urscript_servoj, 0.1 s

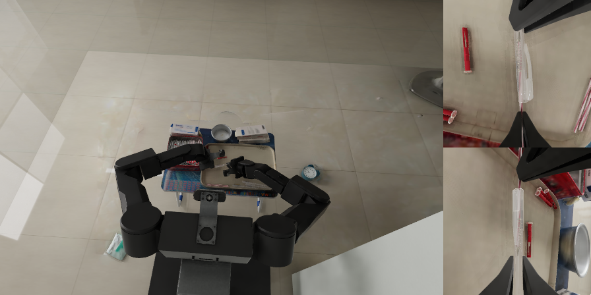R joints -43 35 70 -92 9 28 13, 456 -53 47, 46 64 -62, 68 19 71, 8. L joints 57 -27 -79 86 59 -17 -63, 437 37 53, 9 -33 -94, -97 -25 0, 1. Camera -180 -43 1248, 52 2 -85, 7 -100 1
servoj([-0.7537, 0.6194, 1.2155, -1.6119, 0.1554, 0.4810, 0.2216]) # right
rq_move(234) # right
servoj([0.9922, -0.4782, -1.3869, 1.5015, 1.0236, -0.2991, -1.0919]) # left
rq_move(252) # left

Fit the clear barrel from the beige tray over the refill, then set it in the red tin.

servoj([-0.7475, 0.6201, 1.2130, -1.6134, 0.1546, 0.4761, 0.2289]) # right
rq_move(243) # right
rq_move(213) # left
